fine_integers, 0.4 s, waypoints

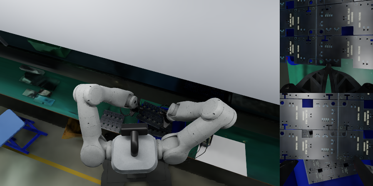R 247 -217 187, 8 18 -98, 89 -46 -1, 82. L 344 -33 187, 10 -27 -96, -87 43 -22, 5. Camera -125 -15 1321, 48 -2 -88, -3 -100 1
24705,-21719,18746,-25811,-15636,-2497,8220,34413,-3348,18715,15824,-26143,4509,457

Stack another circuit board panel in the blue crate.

24030,-22929,17860,-25609,-15719,-2912,8220,32392,-6444,17756,15707,-25898,4457,341
